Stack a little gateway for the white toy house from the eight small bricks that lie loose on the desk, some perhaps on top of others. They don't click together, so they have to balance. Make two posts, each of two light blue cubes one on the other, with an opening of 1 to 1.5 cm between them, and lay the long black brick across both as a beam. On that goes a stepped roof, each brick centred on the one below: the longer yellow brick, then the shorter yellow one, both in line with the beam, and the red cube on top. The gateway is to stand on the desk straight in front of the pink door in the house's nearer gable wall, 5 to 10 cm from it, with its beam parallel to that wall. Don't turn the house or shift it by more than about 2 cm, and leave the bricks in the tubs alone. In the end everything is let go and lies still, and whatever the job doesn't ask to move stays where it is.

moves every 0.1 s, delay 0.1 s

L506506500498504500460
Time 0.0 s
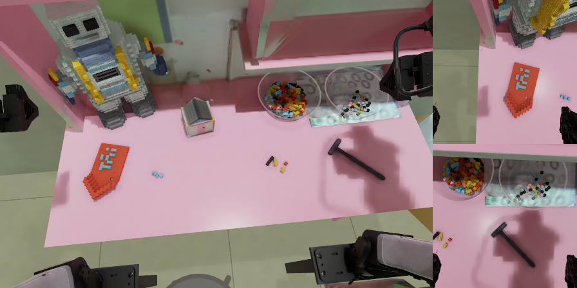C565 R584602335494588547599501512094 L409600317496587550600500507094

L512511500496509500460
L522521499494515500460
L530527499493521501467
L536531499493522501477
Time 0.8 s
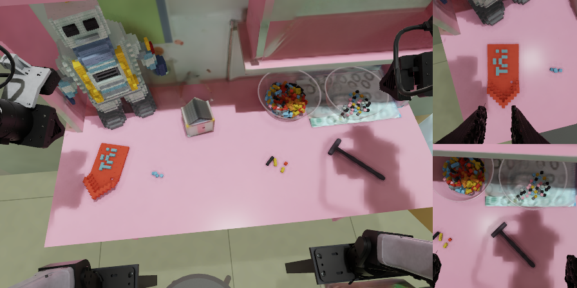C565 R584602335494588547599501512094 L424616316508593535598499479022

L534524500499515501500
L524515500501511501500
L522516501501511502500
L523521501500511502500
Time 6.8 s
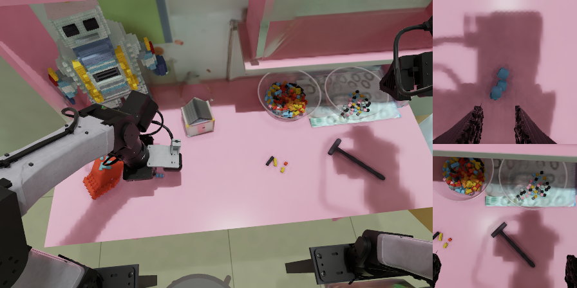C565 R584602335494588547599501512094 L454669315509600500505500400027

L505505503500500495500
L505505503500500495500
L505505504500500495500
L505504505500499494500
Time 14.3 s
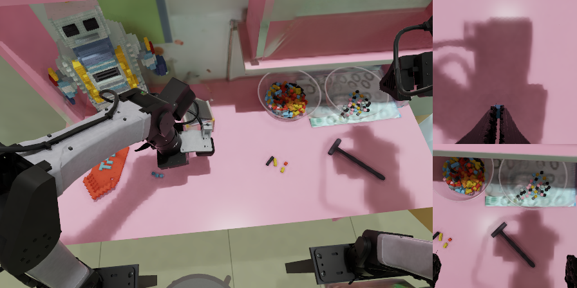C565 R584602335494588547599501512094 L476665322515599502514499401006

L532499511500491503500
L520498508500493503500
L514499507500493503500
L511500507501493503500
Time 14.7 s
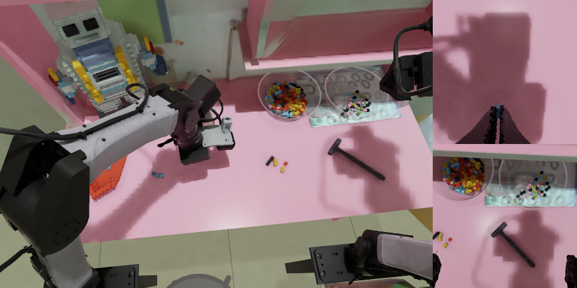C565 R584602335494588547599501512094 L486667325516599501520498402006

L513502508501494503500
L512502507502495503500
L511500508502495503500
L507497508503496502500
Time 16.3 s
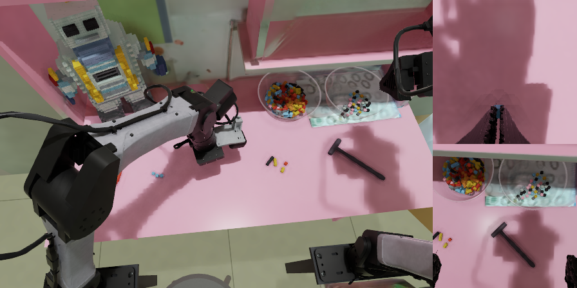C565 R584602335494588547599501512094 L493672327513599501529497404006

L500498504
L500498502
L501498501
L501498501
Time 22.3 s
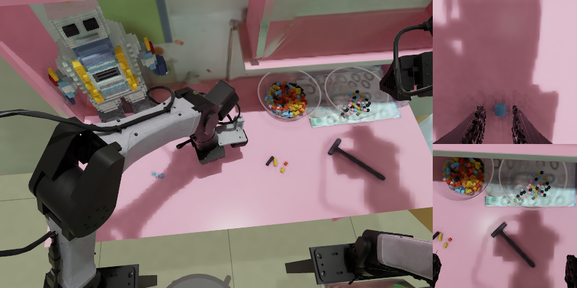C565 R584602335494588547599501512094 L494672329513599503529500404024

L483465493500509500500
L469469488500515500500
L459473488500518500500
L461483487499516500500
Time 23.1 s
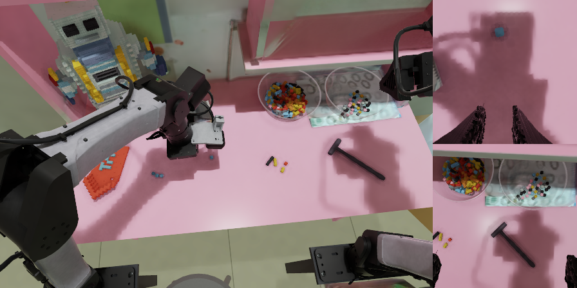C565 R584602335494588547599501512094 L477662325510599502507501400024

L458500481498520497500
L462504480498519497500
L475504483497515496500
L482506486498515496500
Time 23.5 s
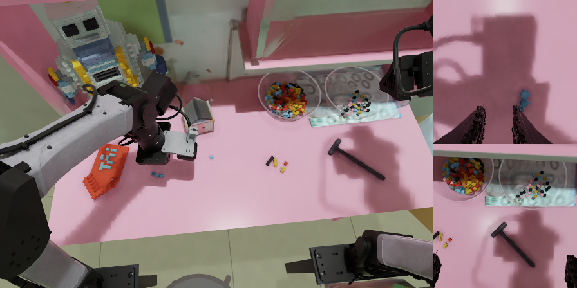C565 R584602335494588547599501512094 L463662321509600499492500400024

L487508488499515495500
L487510487499514495500
L489508491500512495500
L493506493500510495500
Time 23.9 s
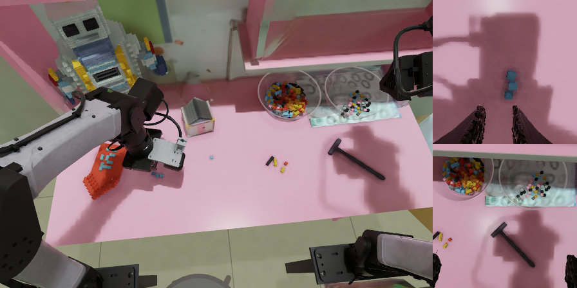C565 R584602335494588547599501512094 L456665318508600495479497402024

L497503494500508495500
L499504494500507495500
L500505494500506495500
L500508493500506495500
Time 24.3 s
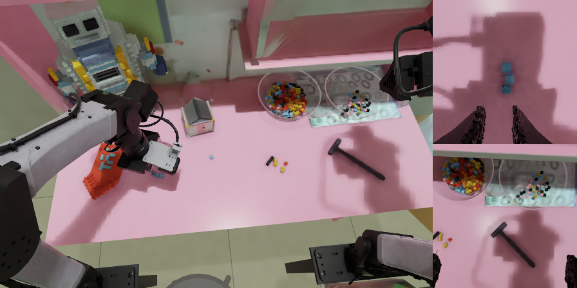C565 R584602335494588547599501512094 L454667318508600495472498404024

L500509494500506495500
L500509494499506495500
L501506495499504495500
L502504494499502495500
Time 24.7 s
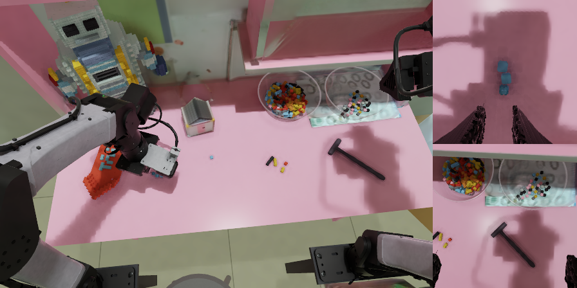C565 R584602335494588547599501512094 L453669318508600496466499406024

L503505493498501496500
L503504492498500496500
L503504492498500496500
L503504492498500496500
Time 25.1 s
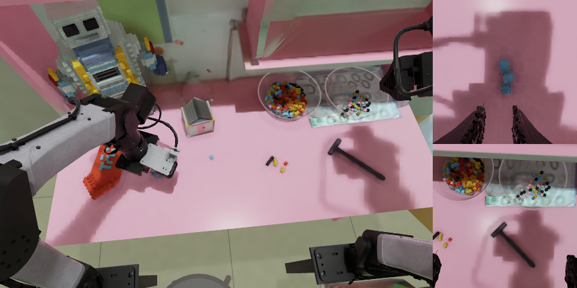C565 R584602335494588547599501512094 L453669318509600496465499406024

L502502494498500496500
L502499498
L502498500
L501498499
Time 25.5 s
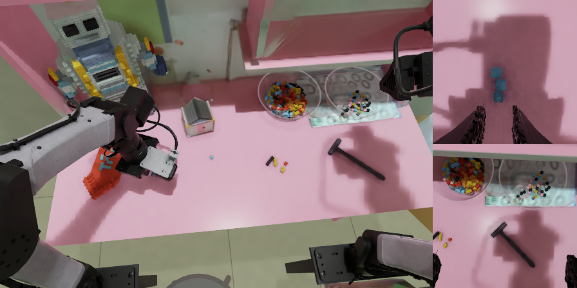C565 R584602335494588547599501512094 L454670317512599494465498406024

hold
hold
hold
hold
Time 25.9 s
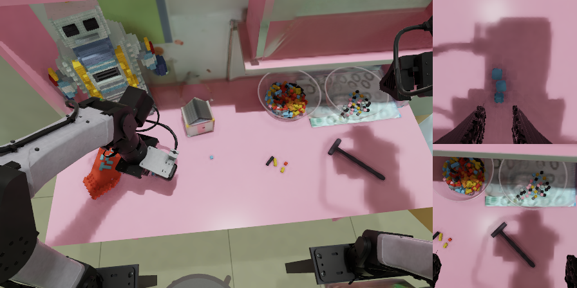C565 R584602335494588547599501512094 L454670316513599494465499406024

hold
L499504500
L499508501
L499508501
L500509502
L500511502
L499512501
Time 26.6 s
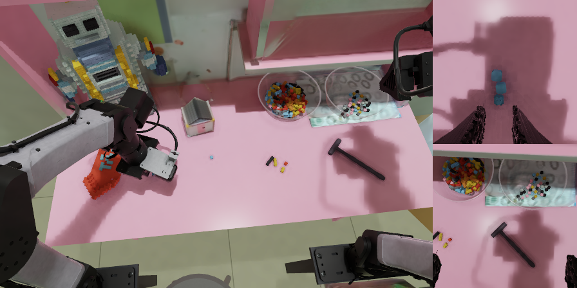C565 R584602335494588547599501512094 L454671317513599495465500406024

L499513500
L499512500
L499512500
L499512500
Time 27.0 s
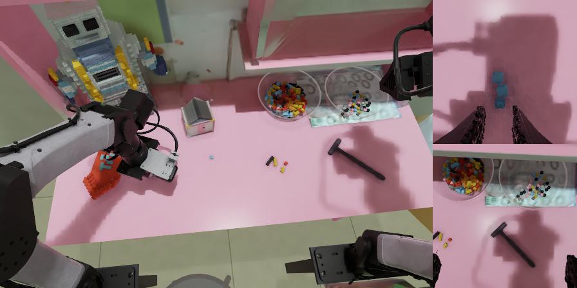C565 R584602335494588547599501512094 L454672317514599496465501406024

L499512499
L498512499498500502500
L498512499497500502500
L498511499497500502500
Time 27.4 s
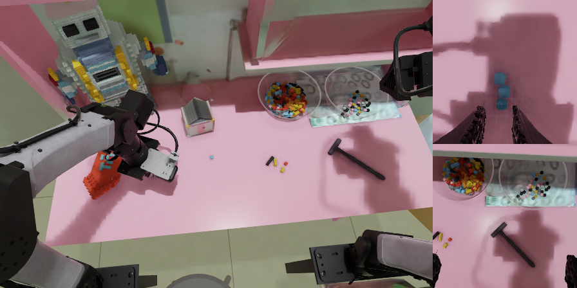C565 R584602335494588547599501512094 L454672317514599497465502406024

L498511499497500502500
L498511499497500502500
L499509499
L499505500
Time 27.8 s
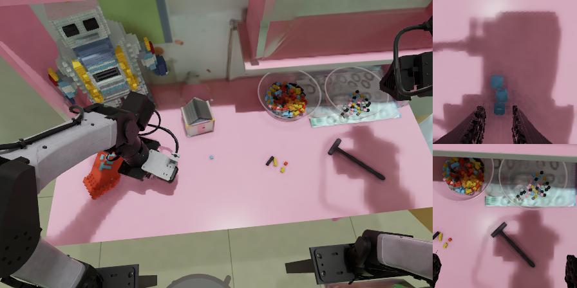C565 R584602335494588547599501512094 L454674317513599495465500406024

L499502501
hold
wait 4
L499500500500500501495
L499499500500500501495
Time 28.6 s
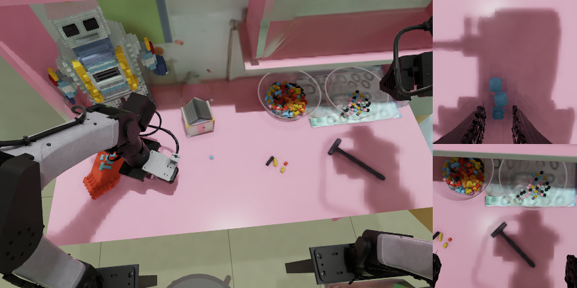C565 R584602335494588547599501512094 L454675317513599494465499406023

L499499501501500501494
L499499501501500501494
L499499500500500500494
L500499500500500500494
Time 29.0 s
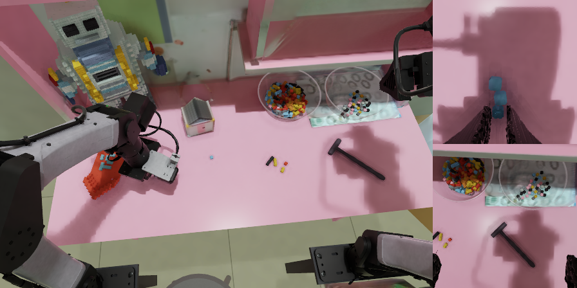C565 R584602335494588547599501512094 L454675317512599494465499406014

L500499500500500500495
L500499500500500500495
L500499500500500500495
L500499500500500500495
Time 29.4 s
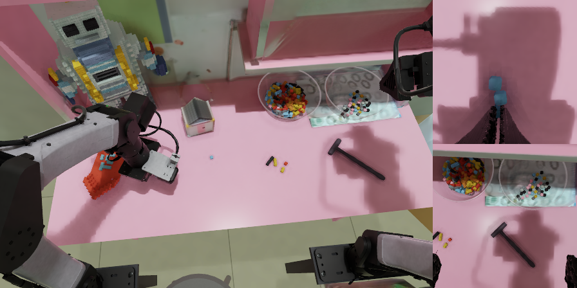C565 R584602335494588547599501512094 L454675317512599494465499406006

L500499500500500500495
L500499500500500500495
L500499500500500500507
hold
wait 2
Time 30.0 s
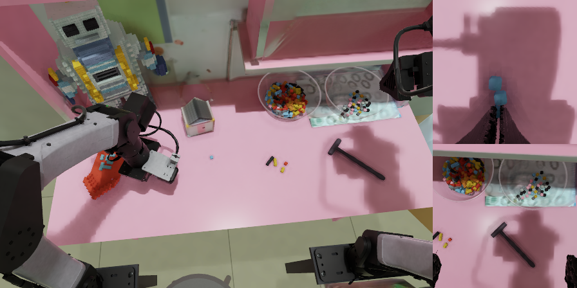C565 R584602335494588547599501512094 L454675317512599494465499406006

L500495500
L500490500
L500484500
L500479500
L505475499500495500500
L509471499500491500500
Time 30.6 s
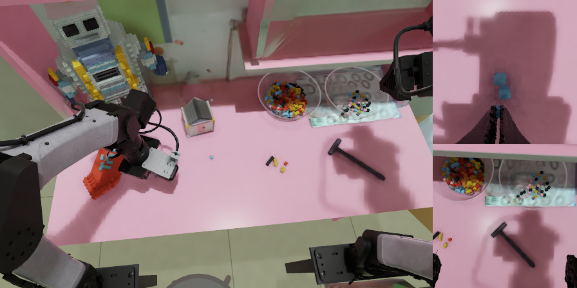C565 R584602335494588547599501512094 L454673317512599494465498406006

L522470502501484500500
L534472504500479500500
L528480500500483500500
L529488501499481500500
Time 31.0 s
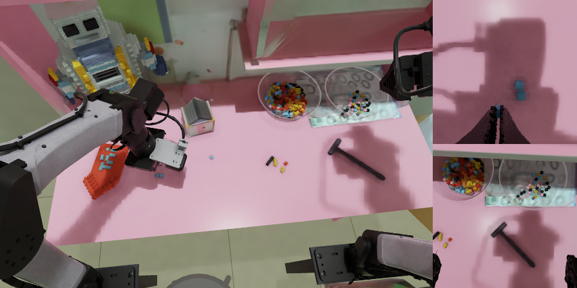C565 R584602335494588547599501512094 L461665320513599498476501403006

L531496501497480501500
L534497504497481501500
L539503505497480501500
L536507504497479501500
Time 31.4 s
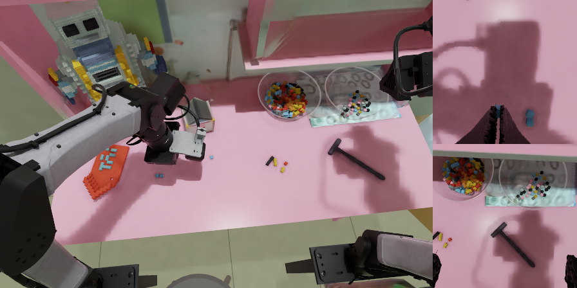C565 R584602335494588547599501512094 L471663323514599500490502400006

L534509505498480501500
L524506504499485501500
L520507505500485500500
L518509506500485500500
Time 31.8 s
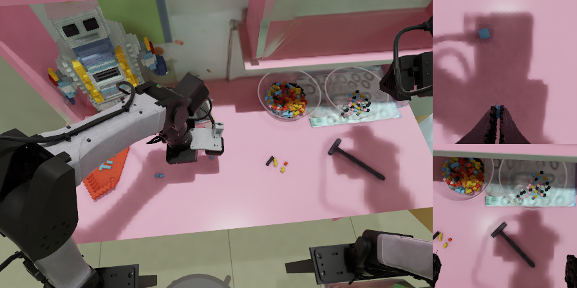C565 R584602335494588547599501512094 L480665324513599500505499400006

L520511507501486499500
L521511507501487499500
L519508508502489498500
L516504509503492498500
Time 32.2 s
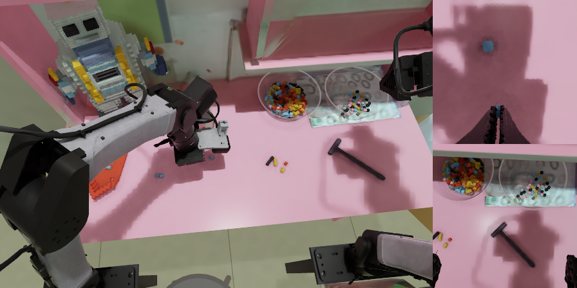C565 R584602335494588547599501512094 L483668324511599499517497401006

L514506508503493498500
L513508507503493498500
L513510507503492498500
L512511506503492499500
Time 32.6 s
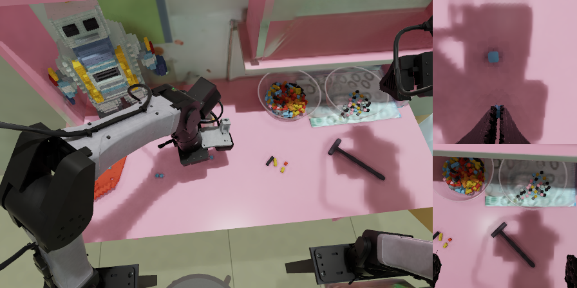C565 R584602335494588547599501512094 L485669325512599500523497403006

L511511505502493499500
L509509503502495499500
L508508502501497499500
L507506502
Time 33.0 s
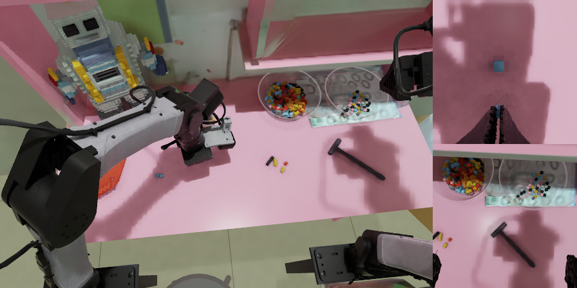C565 R584602335494588547599501512094 L486670326512599502528498404006

L506506501
L506506501
L506506502
L506506501
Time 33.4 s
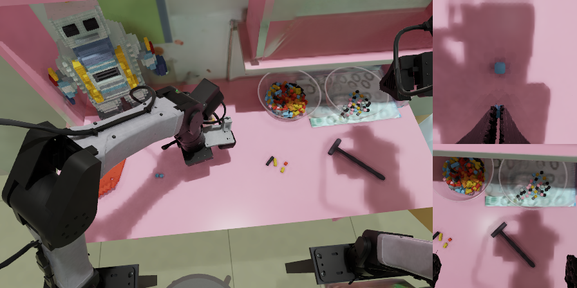C565 R584602335494588547599501512094 L486670326512599502528498404006

L504504500
L502502500
hold
hold
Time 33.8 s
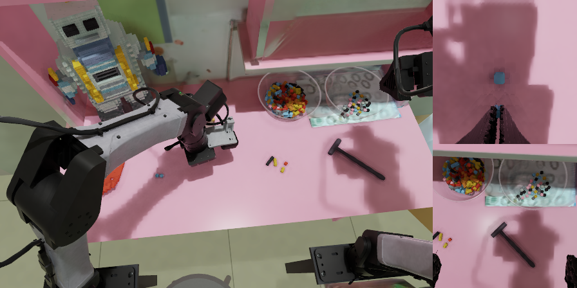C565 R584602335494588547599501512094 L488671326513599503529499404006

L498501499
L498501499
L498501499
L498501499
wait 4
L500502500
L501505501
L501506501
L502506501
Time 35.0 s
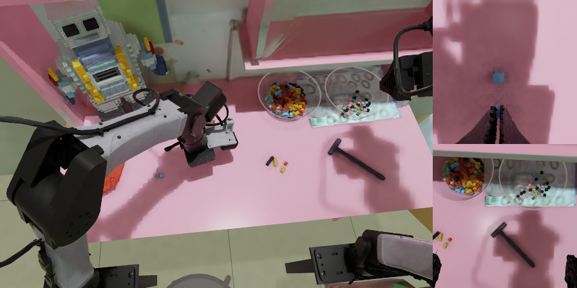C565 R584602335494588547599501512094 L488672326513599503529499404006

L501506501
L501505501
L501505501
L501504501
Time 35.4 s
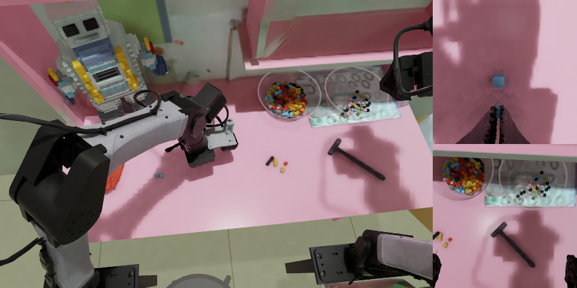C565 R584602335494588547599501512094 L488674326513599502529499404006

L501504501
L501503501
L501503501
L501503501
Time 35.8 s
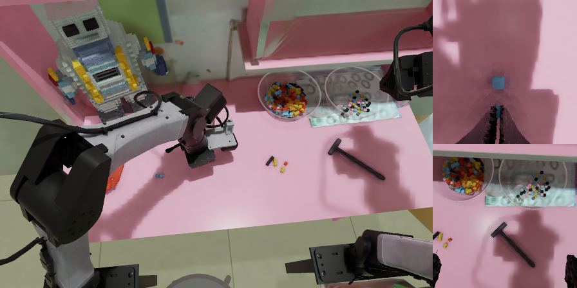C565 R584602335494588547599501512094 L488674326513599503529499404006

L501503501
L501502500
hold
hold
